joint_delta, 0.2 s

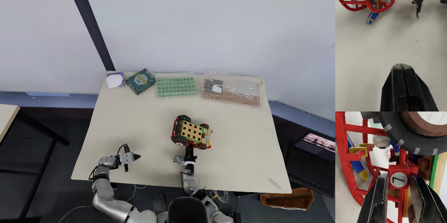R joints -24 0 38 14 -48 37 -27, 375 -46 69, 100 -2 5, -5 -37 93, 22. L joints -83 84 -124 31 -84 -48 -64, 291 223 111, 32 -78 -54, -95 -24 -22, 0. Camera 71 60 1021, 48 2 -88, 4 -100 0

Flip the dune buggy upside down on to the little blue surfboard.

R475507538523456568540483
